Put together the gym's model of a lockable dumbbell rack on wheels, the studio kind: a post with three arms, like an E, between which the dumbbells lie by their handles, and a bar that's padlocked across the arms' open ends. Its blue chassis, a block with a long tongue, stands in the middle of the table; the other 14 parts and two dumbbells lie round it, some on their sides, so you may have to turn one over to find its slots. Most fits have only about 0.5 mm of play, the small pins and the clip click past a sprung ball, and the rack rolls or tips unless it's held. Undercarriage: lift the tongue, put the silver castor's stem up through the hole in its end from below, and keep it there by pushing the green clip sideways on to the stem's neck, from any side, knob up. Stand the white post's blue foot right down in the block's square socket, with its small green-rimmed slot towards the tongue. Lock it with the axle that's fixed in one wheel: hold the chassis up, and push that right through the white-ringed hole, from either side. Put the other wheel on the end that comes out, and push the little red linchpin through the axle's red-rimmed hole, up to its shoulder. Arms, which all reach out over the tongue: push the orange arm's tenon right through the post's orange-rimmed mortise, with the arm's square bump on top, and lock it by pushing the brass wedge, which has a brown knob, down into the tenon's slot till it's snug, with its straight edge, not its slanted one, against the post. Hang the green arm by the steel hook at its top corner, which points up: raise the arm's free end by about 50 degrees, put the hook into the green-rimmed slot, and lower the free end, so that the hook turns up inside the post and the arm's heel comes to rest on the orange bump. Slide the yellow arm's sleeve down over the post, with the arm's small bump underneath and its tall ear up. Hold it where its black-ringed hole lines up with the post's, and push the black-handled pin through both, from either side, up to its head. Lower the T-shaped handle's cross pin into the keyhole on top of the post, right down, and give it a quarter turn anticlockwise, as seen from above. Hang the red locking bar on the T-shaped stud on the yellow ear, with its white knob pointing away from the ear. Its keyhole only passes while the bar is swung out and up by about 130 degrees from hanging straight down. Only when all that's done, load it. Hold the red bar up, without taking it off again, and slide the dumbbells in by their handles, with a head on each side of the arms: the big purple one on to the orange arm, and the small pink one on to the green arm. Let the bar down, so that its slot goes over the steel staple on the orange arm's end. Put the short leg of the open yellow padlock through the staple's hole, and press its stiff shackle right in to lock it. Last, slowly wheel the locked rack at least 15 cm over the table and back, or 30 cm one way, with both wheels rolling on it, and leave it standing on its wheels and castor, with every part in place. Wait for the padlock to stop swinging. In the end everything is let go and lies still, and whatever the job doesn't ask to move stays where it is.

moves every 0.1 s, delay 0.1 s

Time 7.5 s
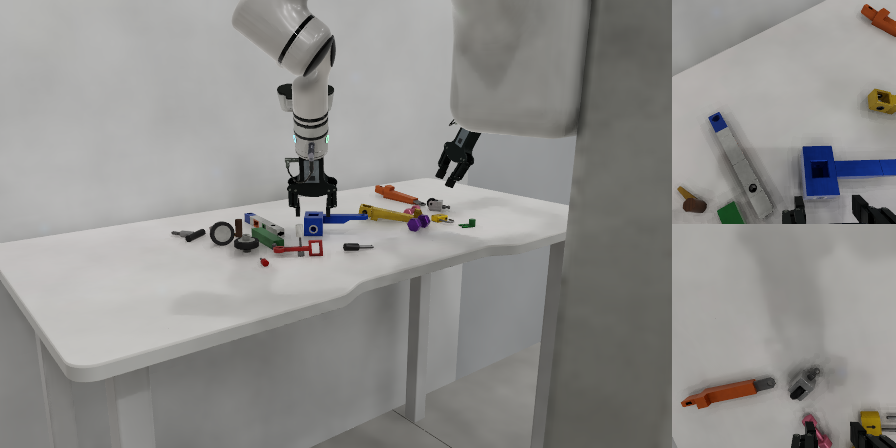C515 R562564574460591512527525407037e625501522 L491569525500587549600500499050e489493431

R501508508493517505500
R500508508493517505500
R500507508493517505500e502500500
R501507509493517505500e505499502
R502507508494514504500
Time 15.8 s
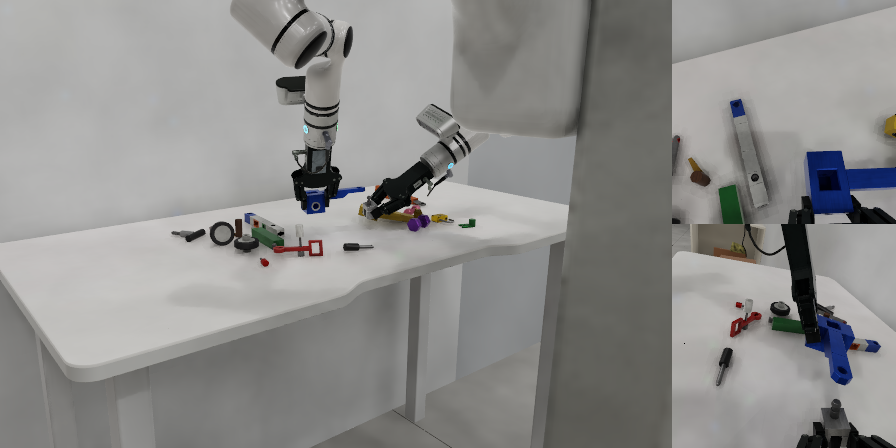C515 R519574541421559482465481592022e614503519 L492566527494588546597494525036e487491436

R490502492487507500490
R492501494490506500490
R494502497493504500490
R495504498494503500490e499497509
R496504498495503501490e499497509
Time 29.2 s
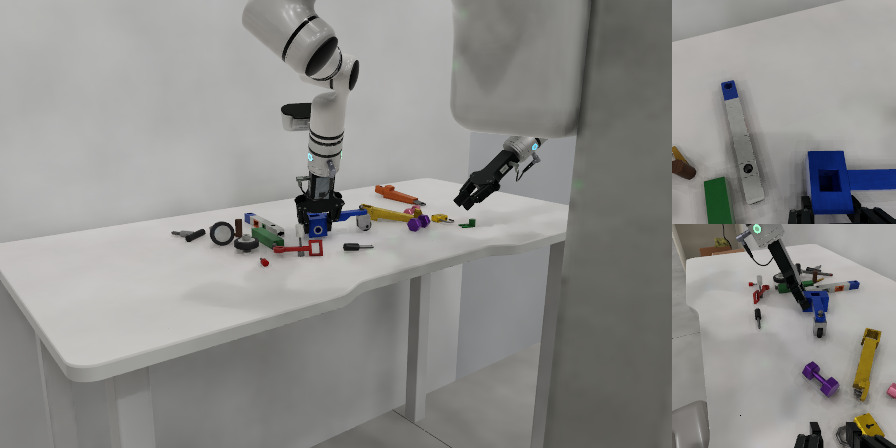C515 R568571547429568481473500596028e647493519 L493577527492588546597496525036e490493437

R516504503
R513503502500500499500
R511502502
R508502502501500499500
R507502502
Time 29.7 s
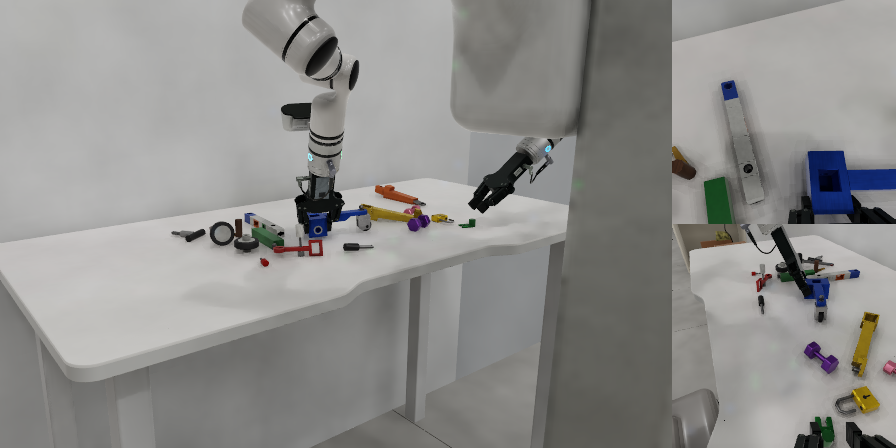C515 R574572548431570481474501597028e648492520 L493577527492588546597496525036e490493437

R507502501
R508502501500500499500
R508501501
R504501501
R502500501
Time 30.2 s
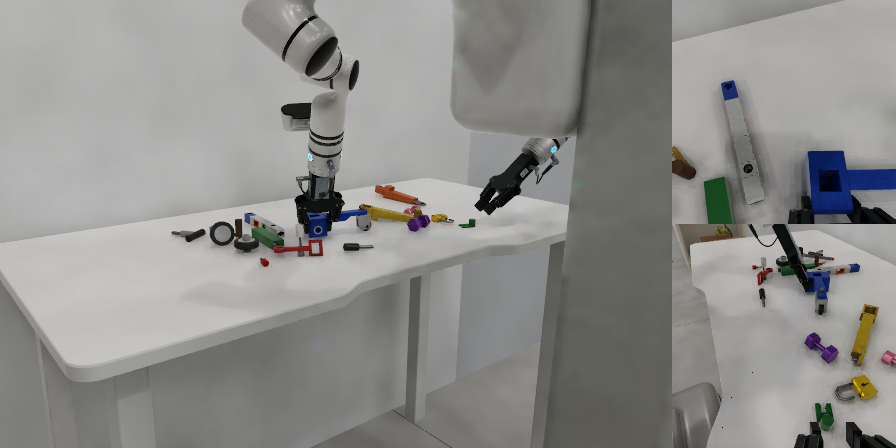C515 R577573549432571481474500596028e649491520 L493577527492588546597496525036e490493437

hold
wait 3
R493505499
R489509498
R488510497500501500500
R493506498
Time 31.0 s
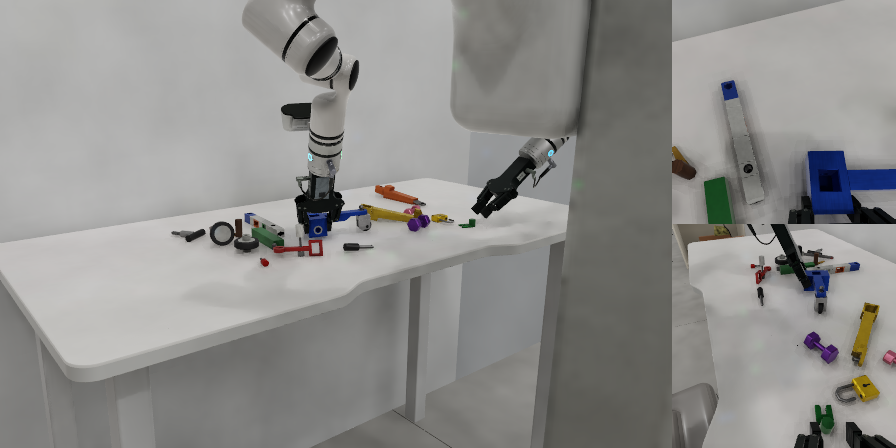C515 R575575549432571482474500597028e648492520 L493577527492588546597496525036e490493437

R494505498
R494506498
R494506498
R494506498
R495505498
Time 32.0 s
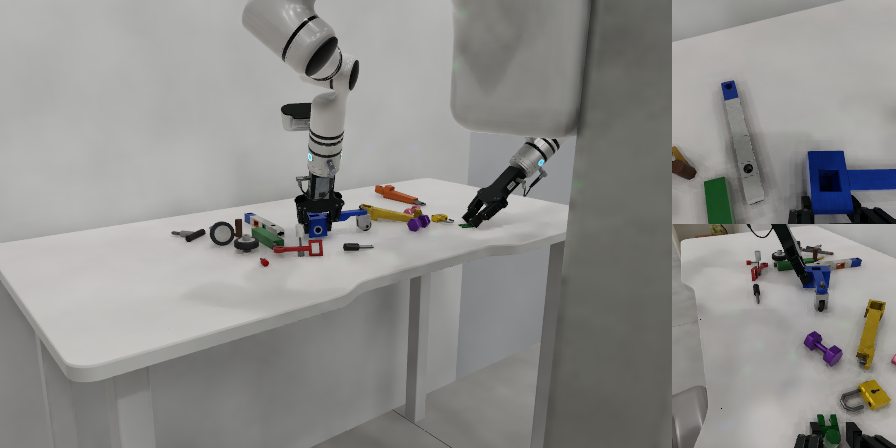C515 R571579547431571482475500597028e644495520 L493577527492588546597496525036e490493437

R500501499500500500472
R500501499500500500484
R500501499500500500489
R500501500500500500489
R500501500500500500489
hold
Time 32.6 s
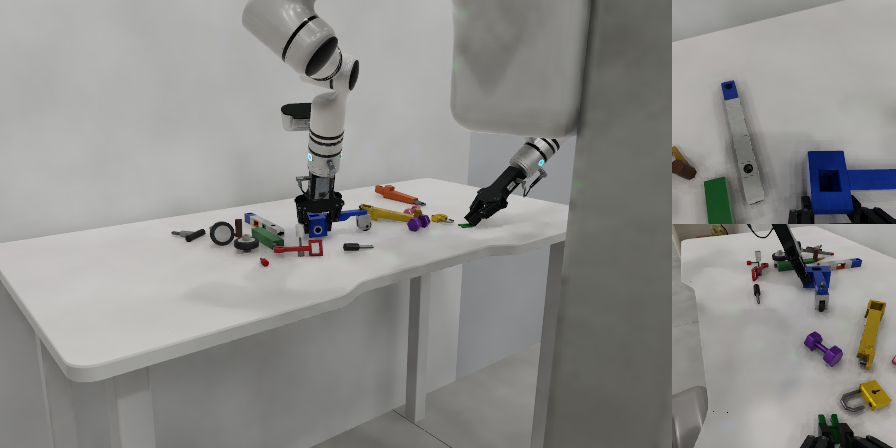C515 R570580547431570482475500597012e644494520 L493577527492588546597496525036e490493437

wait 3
R500498500
R500495500
R498486499
R496479499
R484481497
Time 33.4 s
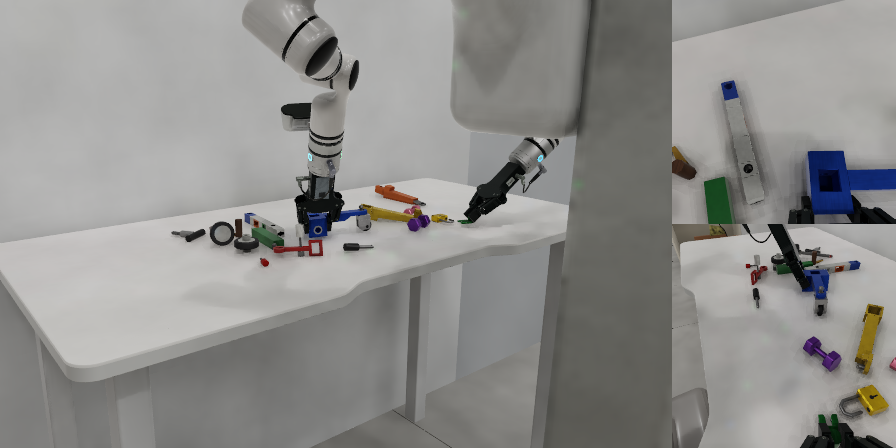C515 R570576547431571482476500597012e645494519 L493577527492588546597496525036e490493437

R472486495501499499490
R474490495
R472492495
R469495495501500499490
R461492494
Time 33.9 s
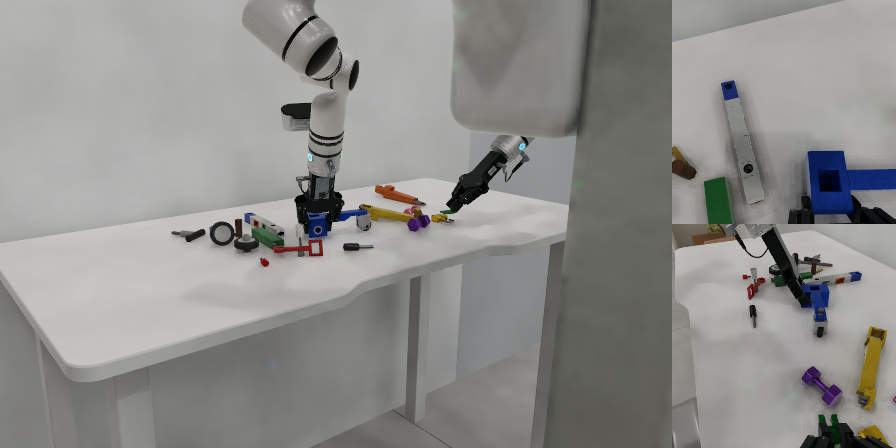C515 R557571545433572483476501597012e643495519 L493577527492588546597496525036e490493437

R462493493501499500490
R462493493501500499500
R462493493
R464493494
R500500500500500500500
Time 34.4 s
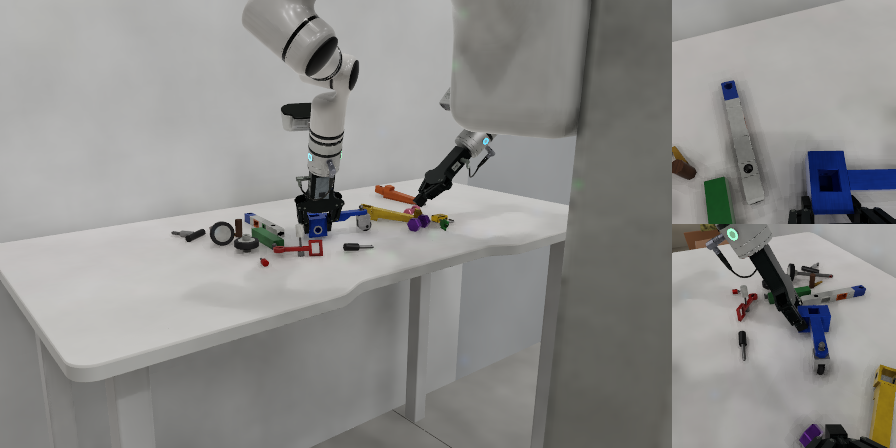C515 R539569542434574484477500597000e636498522 L493577527492588546597496525036e490493437

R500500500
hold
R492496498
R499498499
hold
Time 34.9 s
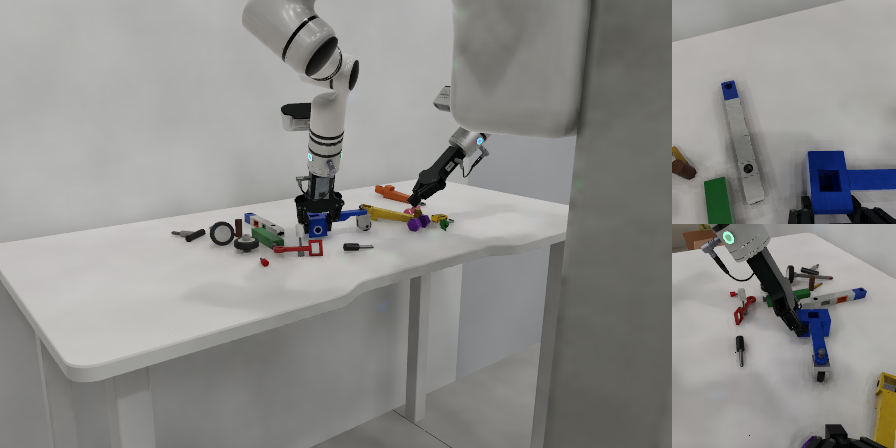C515 R539570542434574485477500597000e633498523 L493577527492588546597496525036e490493437

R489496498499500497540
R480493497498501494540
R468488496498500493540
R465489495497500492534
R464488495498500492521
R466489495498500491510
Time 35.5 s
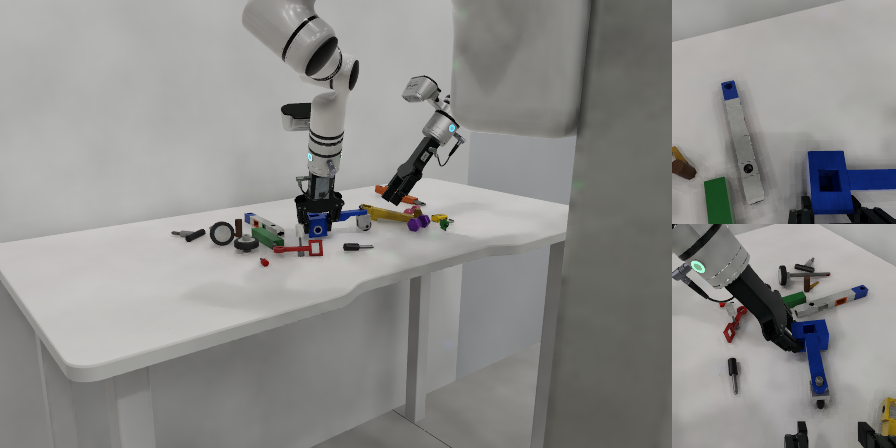C515 R527566541444581483482508598056e621497531 L493577527492588546597496525036e490493437

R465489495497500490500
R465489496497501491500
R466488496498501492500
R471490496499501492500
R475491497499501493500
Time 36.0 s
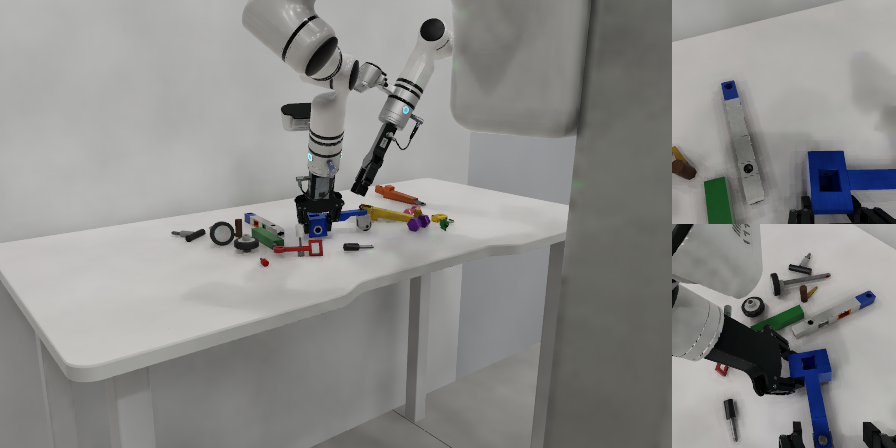C515 R511562539458588480488516598061e598490539 L493577527492588546597496525036e490493437

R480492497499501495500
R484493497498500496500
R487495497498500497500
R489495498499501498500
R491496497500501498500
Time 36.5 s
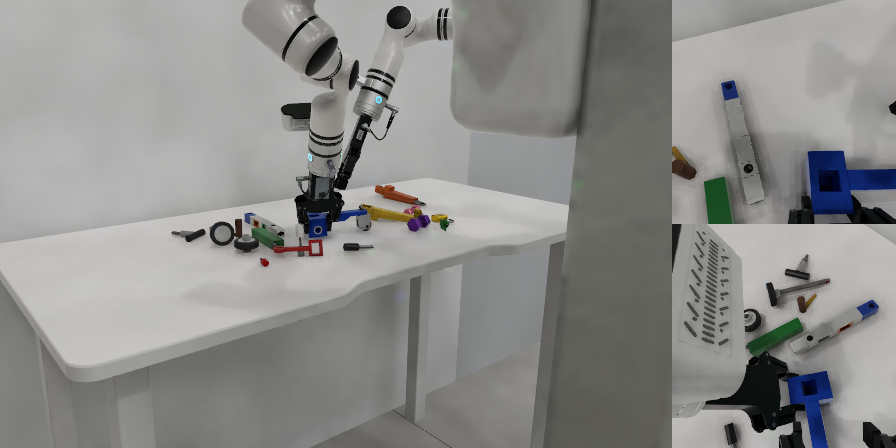C515 R503560539465591479491519598061e583482540 L493577527492588546597496525036e490493437

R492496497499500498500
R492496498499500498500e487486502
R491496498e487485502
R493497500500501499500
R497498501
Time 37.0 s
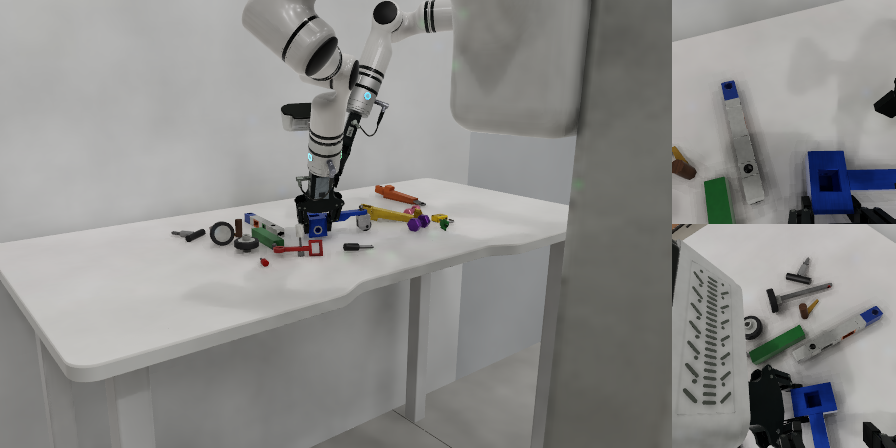C515 R499559538468592479493520598061e578477540 L493577527492588546597496525036e490493437

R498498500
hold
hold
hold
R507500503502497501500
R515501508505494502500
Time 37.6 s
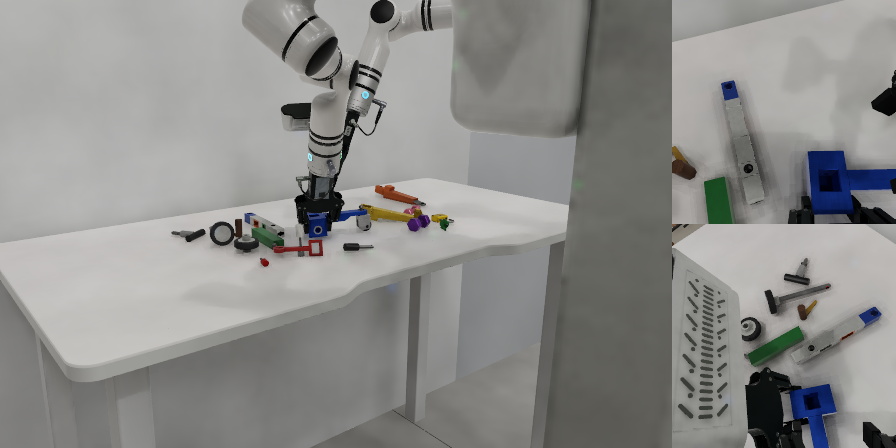C515 R499558538468592479491519598061e579477541 L493577527492588546597496525036e490493437

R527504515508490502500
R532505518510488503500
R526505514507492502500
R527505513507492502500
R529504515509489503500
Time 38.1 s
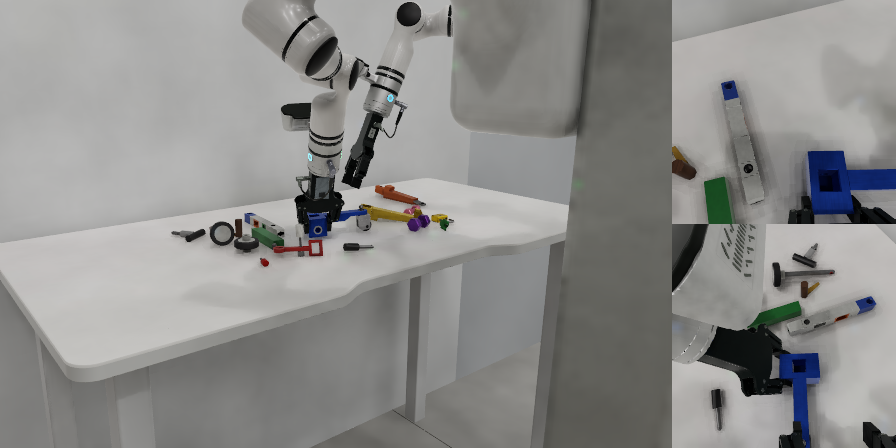C515 R511559545466593487473504596061e592482545 L493577527492588546597496525036e490493437

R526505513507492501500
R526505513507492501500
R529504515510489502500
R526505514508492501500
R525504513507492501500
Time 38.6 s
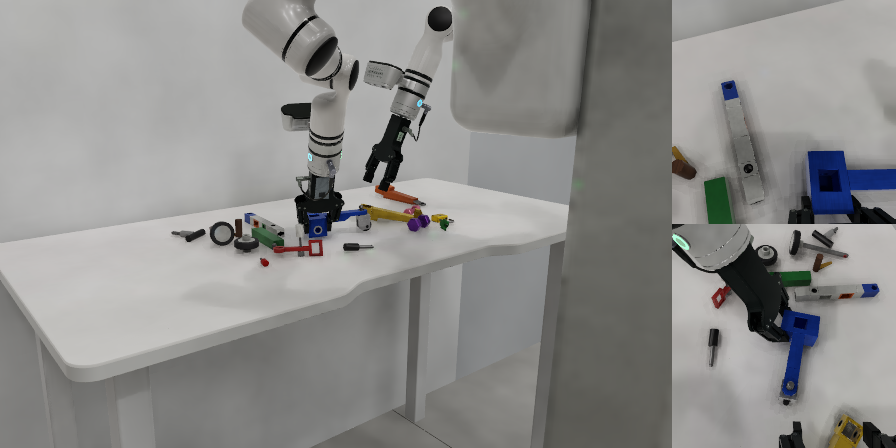C515 R524561552464593495458489590061e607485546 L493577527492588546597496525036e490493437

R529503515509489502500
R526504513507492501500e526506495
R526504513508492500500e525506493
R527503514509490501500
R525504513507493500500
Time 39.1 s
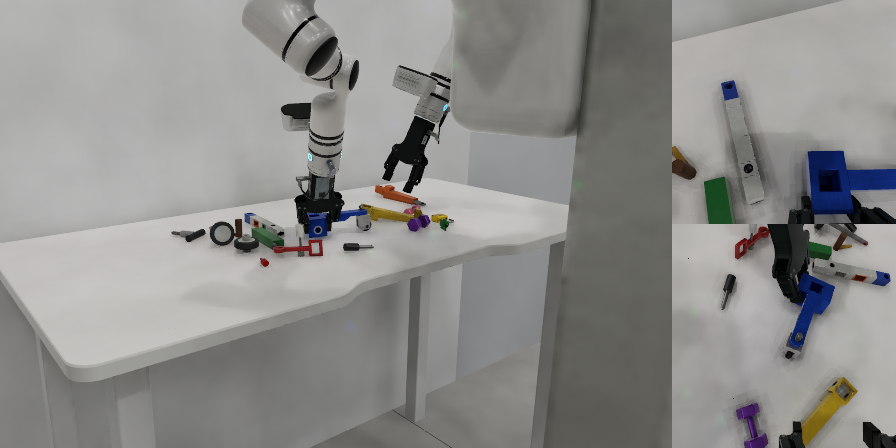C515 R535562558462593501444476579061e618486545 L493577527492588546597496525036e490493437

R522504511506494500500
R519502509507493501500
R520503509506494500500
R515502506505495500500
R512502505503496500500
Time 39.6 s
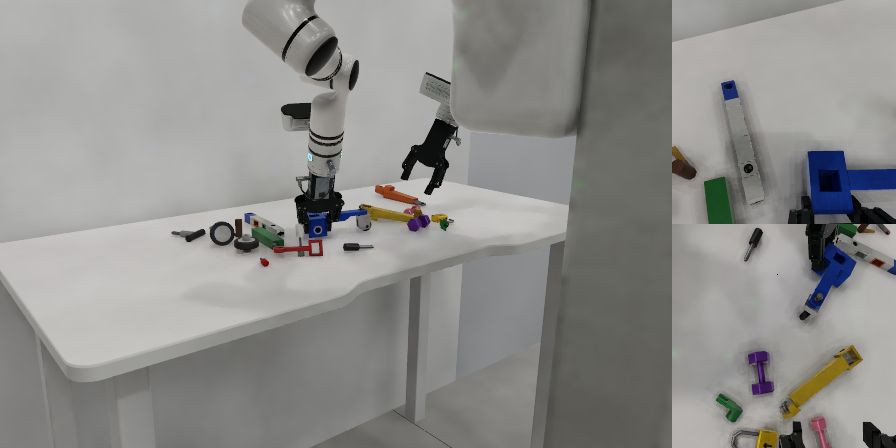C515 R545564564461592507435467568061e629486544 L493577527492588546597496525036e490493437

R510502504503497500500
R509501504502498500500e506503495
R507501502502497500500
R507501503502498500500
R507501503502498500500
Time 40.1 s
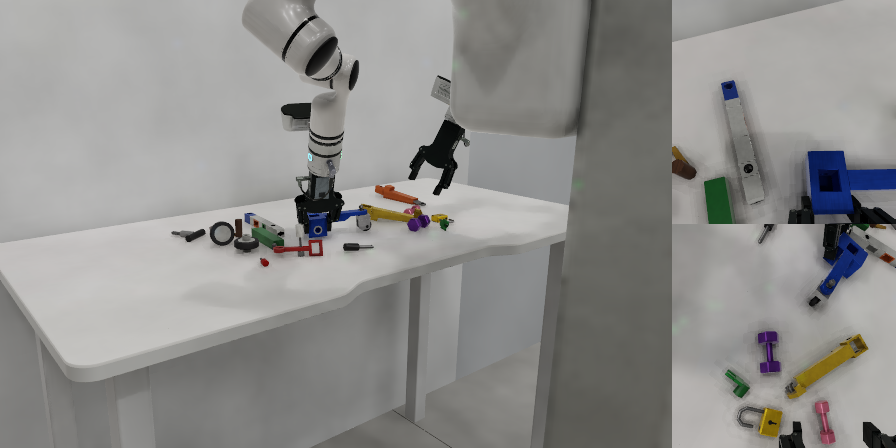C515 R549564566460591509431464563061e633486542 L493577527492588546597496525036e490493437

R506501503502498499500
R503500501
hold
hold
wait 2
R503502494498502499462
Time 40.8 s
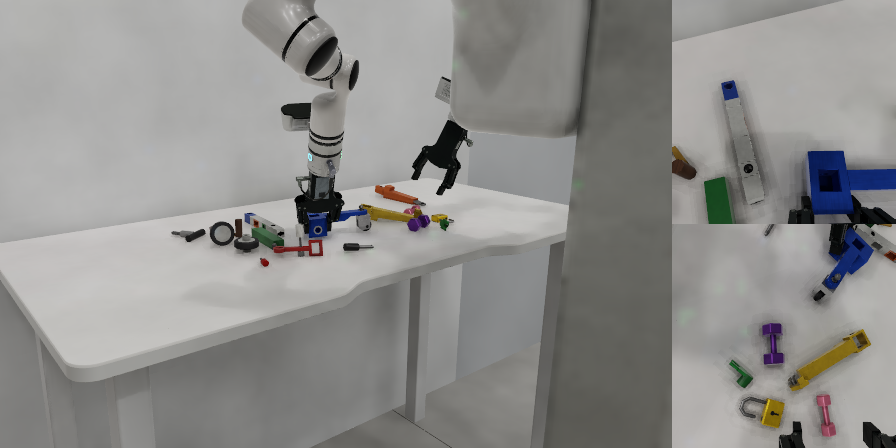C515 R551564567461591510430463561061e634485542 L493577527492588546597496525036e490493437

R505504489495505498462
R508507480491509496474
R509509475488512495492
R509509473487512495500
R509508476489511495500
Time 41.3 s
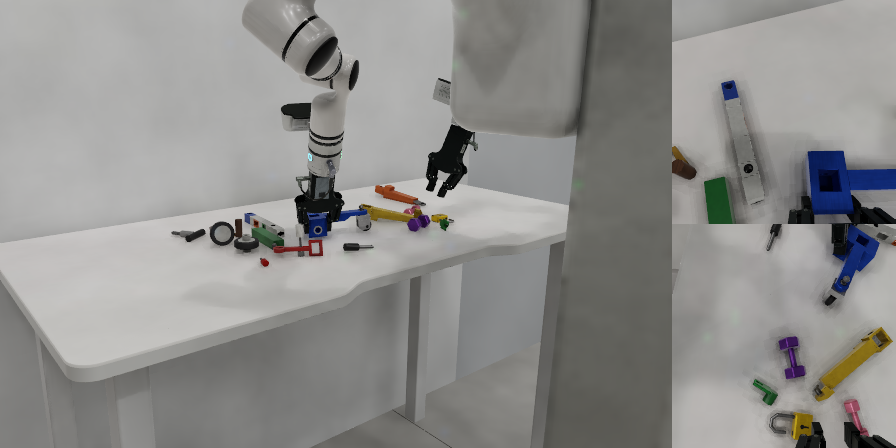C515 R555568557468595501439479577024e633487541 L493577527492588546597496525036e490493437

R506505485493507497500e495508493
R503504487494506497500e494508493
R505505487494508496500
R505505488495506497500
R504504491496504498500
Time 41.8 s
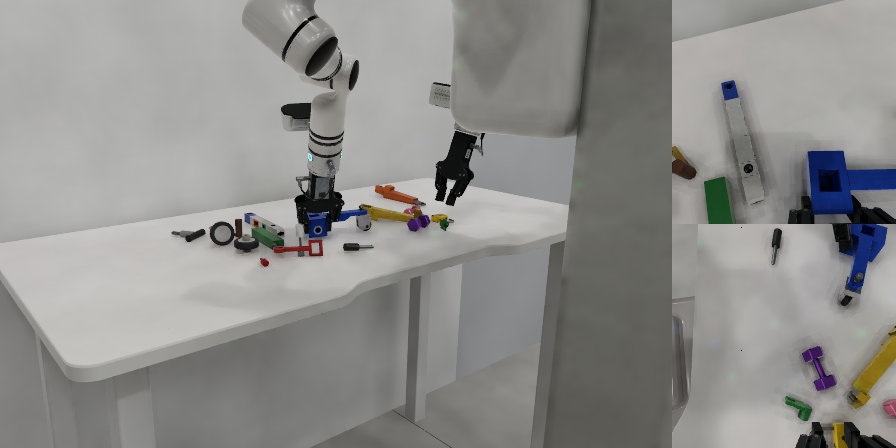C515 R558570550474596494448491585024e630490539 L493577527492588546597496525036e490493437

R504503492496504498500
R503503492497504498500
R502503493497504498500
R502503493497504498500
R502502493497504498500
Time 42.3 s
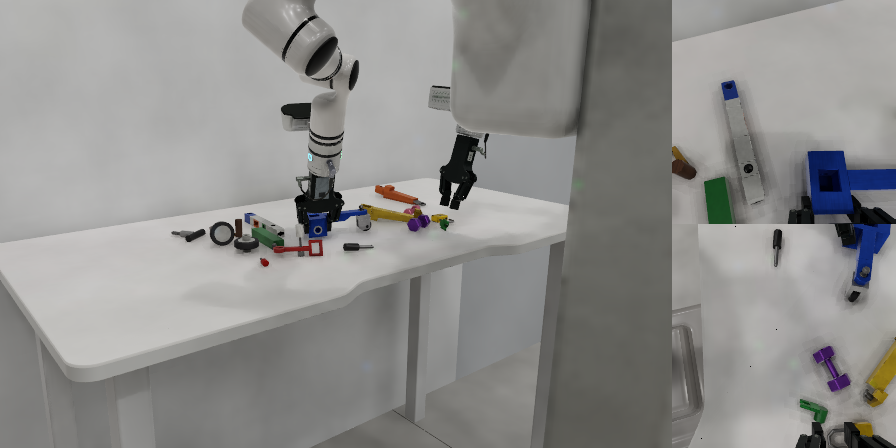C515 R560571547477597491454497589024e630491538 L493577527492588546597496525036e490493437

R501501495
R500501498
hold
hold
R499508500
R498514499499502501500
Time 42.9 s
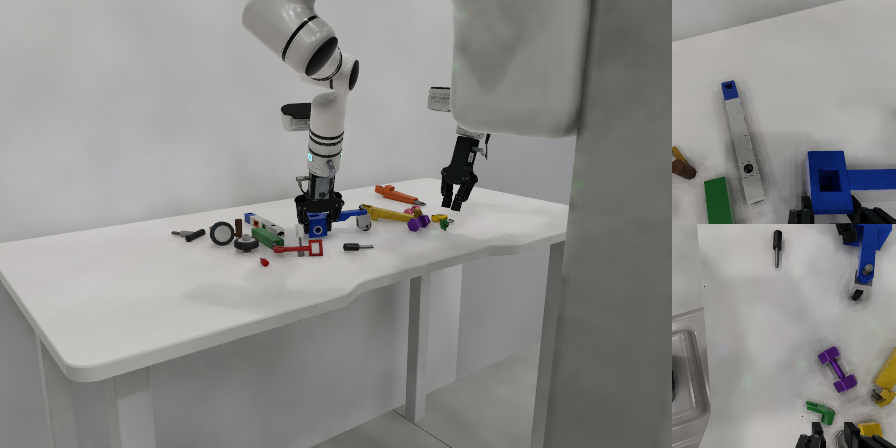C515 R560573546478597490456499590024e629492537 L493577527492588546597496525036e490493437

R497514499
R499509499
R499507499
R498507499
R498508498
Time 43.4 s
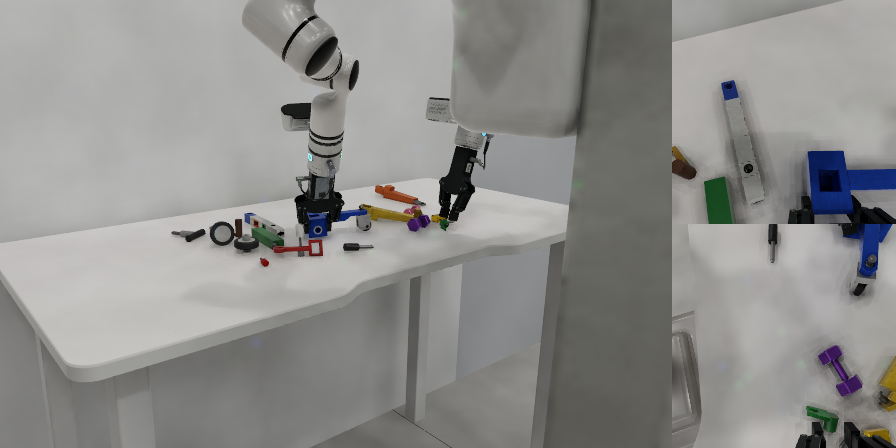C515 R559577545477597490457500590024e628493536 L493577527492588546597496525036e490493437

R498506499
R499505499
R499505499
R499506499
R499505499
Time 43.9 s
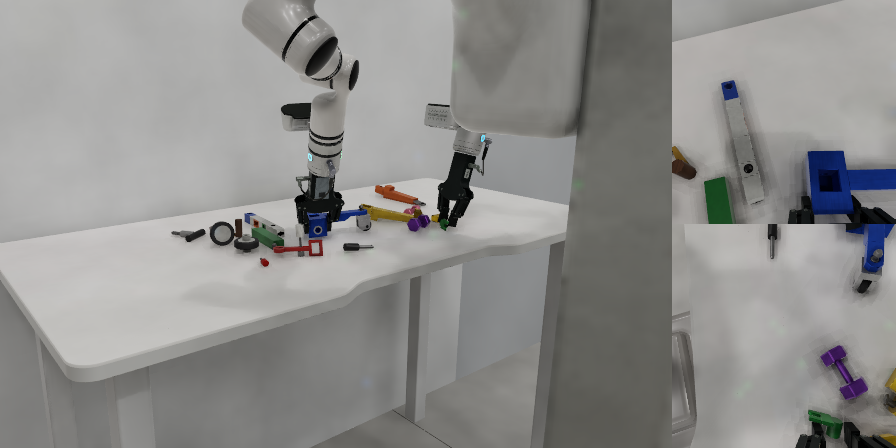C515 R559580545477597490457500590024e627494535 L493577527492588546597496525036e490493437

R499503499
hold
R499501500500501500476
R500501500500501500476
R500501500500500500487
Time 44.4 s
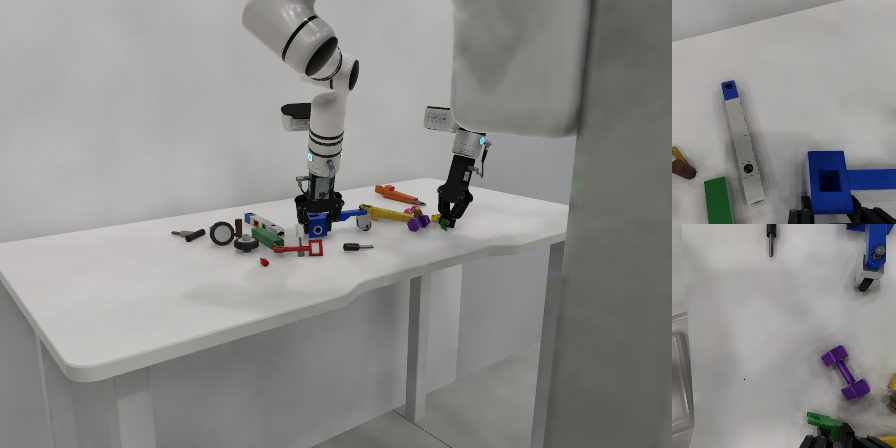C515 R558581545477597490458500591014e627494535 L493577527492588546597496525036e490493437

R500500500500500500487
R500500500500500500487
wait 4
R500497500
R500494500
R501485501
R501477502501499501490
R503481505506494504490
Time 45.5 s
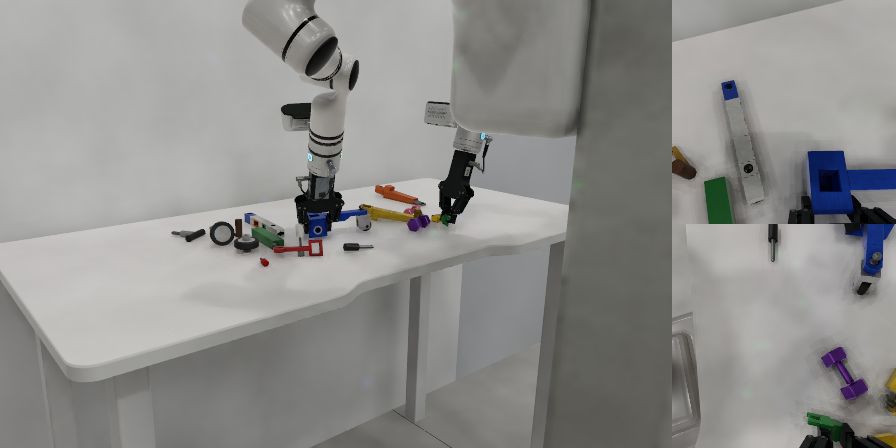C515 R559577545477597490457500590014e628493535 L493577527492588546597496525036e490493437

R506488507510490506490
R511495508512488506490
R511496508513488506490
R512497508513488505490e526500479
R511497508514488505490e525499477
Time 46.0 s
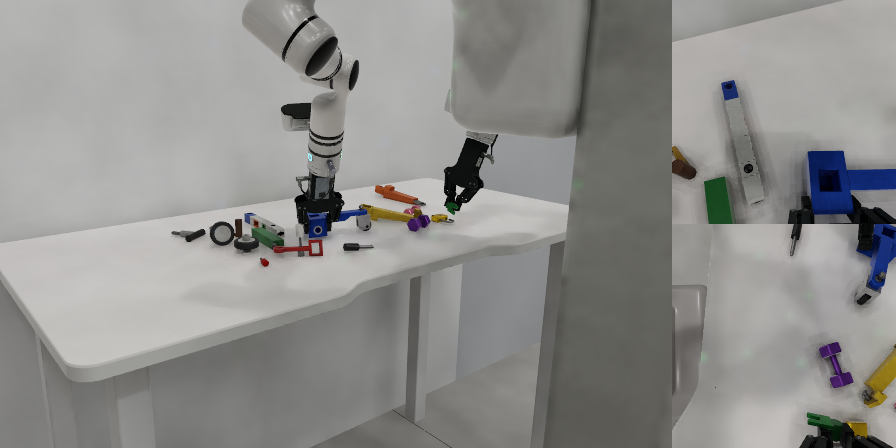C515 R562572549467594504439476576014e641491530 L493577527492588546597496525036e490493437

R510497508514489505490
R510497507514488505490
R511497508514489504490
R512497508515490503490
R511496507515489503490
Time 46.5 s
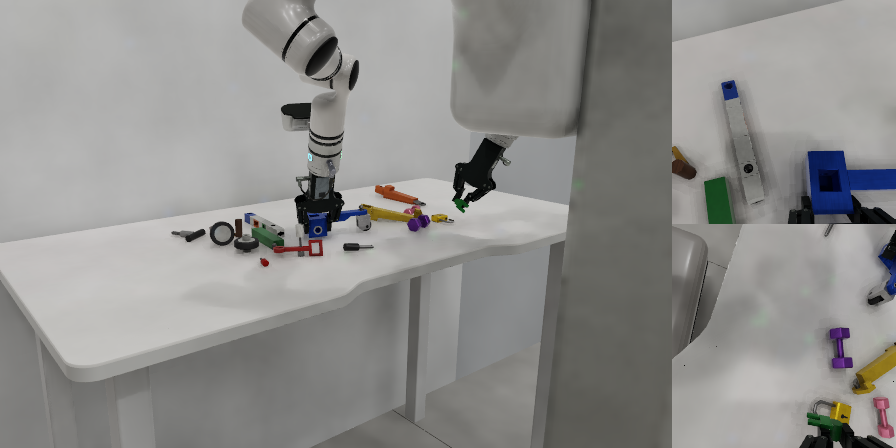C515 R566571553458589519430455555013e651489521 L493577527492588546597496525036e490493437

R510497506515489502490
R507498503515488501490e511498475
R503500499514487500490e507500476
R499501496512489499490
R498503494512488497490
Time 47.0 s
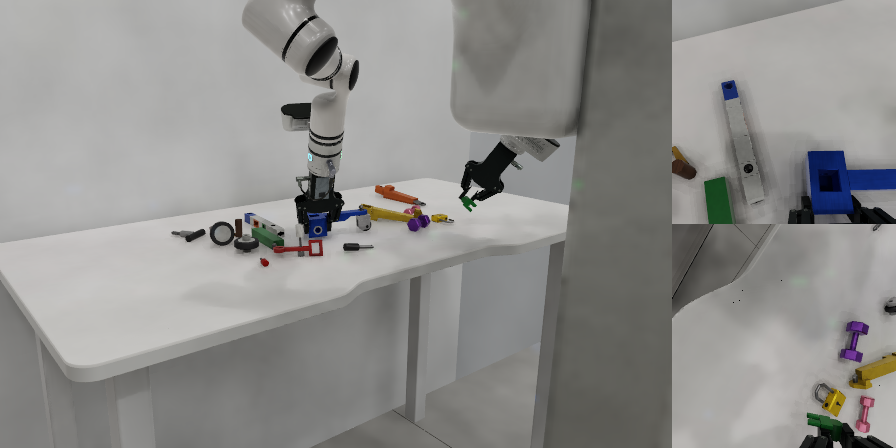C515 R569570554450580532421443521013e658487510 L493577527492588546597496525036e490493437

R497502493513487497490
R498502493513487497490
R498503493513487497490
R497503494514487497490
R497503493514488496490e496504475
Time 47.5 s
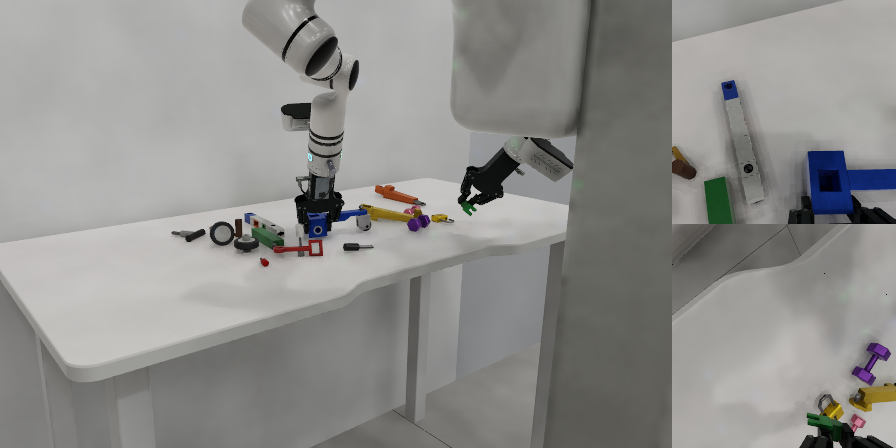C515 R568571552446575538417446490013e659487503 L493577527492588546597496525036e490493437

R497503493513488496490e495504474
R497502493513489496490
R498502495514490496490
R497503493514489496490
R498503493514489495490
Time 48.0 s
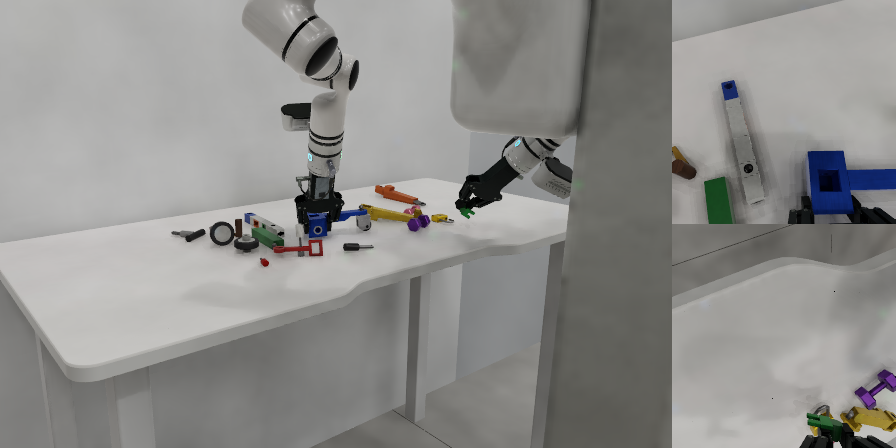C515 R566572548442569544419459458013e656489491 L493577527492588546597496525036e490493437

R498502494514490495490
R497502494514490495490
R498503495515490494490
R498503495515491494490
R498503494514491494490
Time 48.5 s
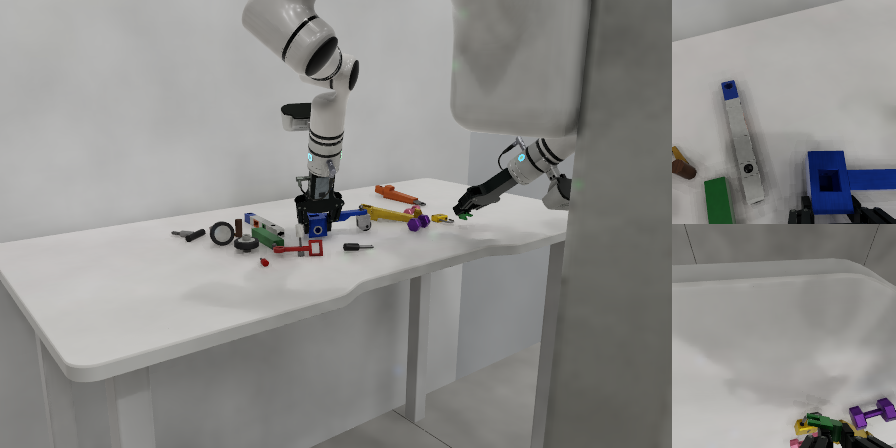C515 R564574545439562550427482434013e650490479 L493577527492588546597496525036e490493437

R499502494514491494490
R500501498509495496490
R500502498509496497490
R499502497513493495490
R501502497508497496490
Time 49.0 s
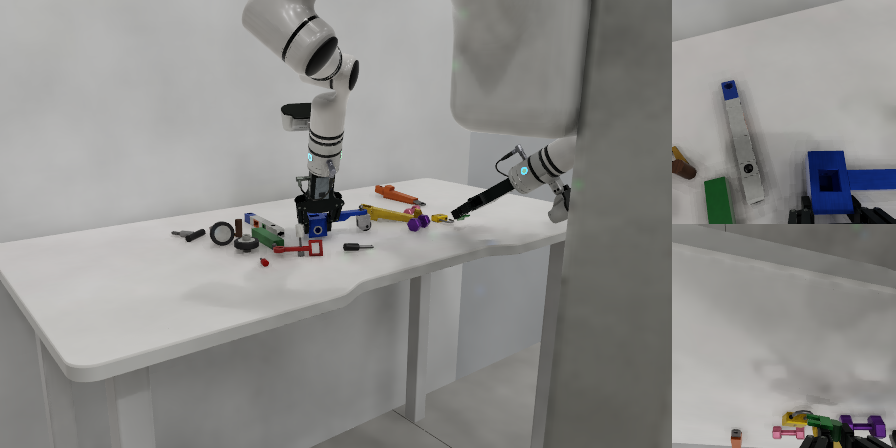C515 R562575542437555554439507421013e640490467 L493577527492588546597496525036e490493437

R501501499505498498490
R500501498507496497490e495500498
R501501499504498498490e499500500
hold
hold
